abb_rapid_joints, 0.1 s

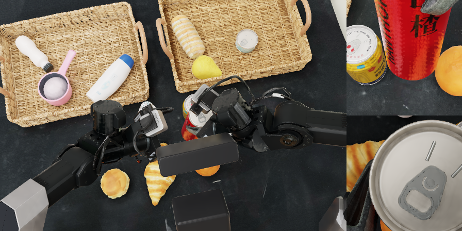R joints 65 85 -85 30 -30 2, 314 -57 221, 50 46 -73, 61 -78 -8, 55. L joints -44 87 -72 5 -23 38, 308 -2 203, 13 -90 -42, -99 -14 -1, 93. Camera 72 59 1142, 28 -7 -96, -23 -97 0
T_ROB_R: MoveAbsJ [64.6,84.6,-84.6,30.1,-30.1,2.5], vmax, fine, tool0;
T_ROB_R: g_MoveTo 55.2;
T_ROB_L: MoveAbsJ [-43.7,86.5,-72.4,5.4,-23.2,37.8], vmax, fine, tool0;
T_ROB_L: g_MoveTo 92.9;

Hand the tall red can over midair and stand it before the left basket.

T_ROB_R: g_MoveTo 14.1;
T_ROB_L: MoveAbsJ [-44.1,90.1,-70.9,1.3,-22.8,37.6], vmax, fine, tool0;
T_ROB_L: g_MoveTo 93.5;
